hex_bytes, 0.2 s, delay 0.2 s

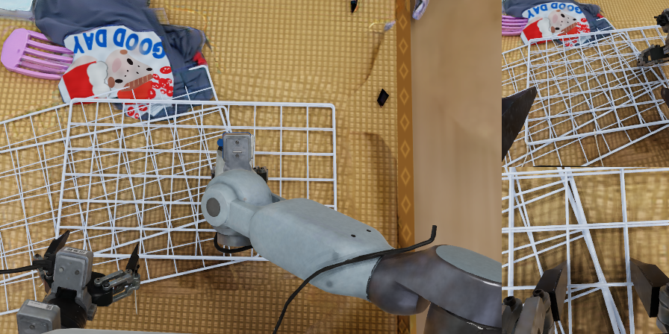R -20 1191 383, 0 90 44, 100 0 0, 53. L -213 968 209, 15 59 80, 98 0 -19, 101. Camera 1203, 0 95 31, 100 0 0

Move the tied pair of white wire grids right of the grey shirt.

81D80D7A6800800800E34800800800800800800000
